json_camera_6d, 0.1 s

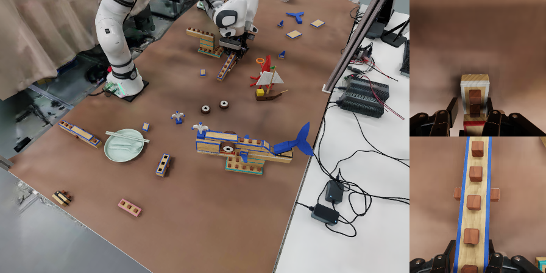R 173 -462 1363, 1 60 80, -89 -36 28, 46. L 186 -484 1411, -24 87 43, 88 38 -27, 41. Camera 901, -1 -57 -82
{"right": {"position": [0.173, -0.462, 1.363], "rotation": [-0.456, 0.712, -0.533, -0.890, -0.357, 0.284], "gripper": 0.046}, "left": {"position": [0.186, -0.484, 1.411], "rotation": [0.400, -0.318, 0.860, 0.884, 0.381, -0.270], "gripper": 0.041}}

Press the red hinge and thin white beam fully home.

{"right": {"position": [0.160, -0.466, 1.357], "rotation": [-0.448, 0.738, -0.505, -0.894, -0.363, 0.263], "gripper": 0.046}, "left": {"position": [0.183, -0.485, 1.411], "rotation": [0.396, -0.320, 0.860, 0.886, 0.381, -0.266], "gripper": 0.042}}
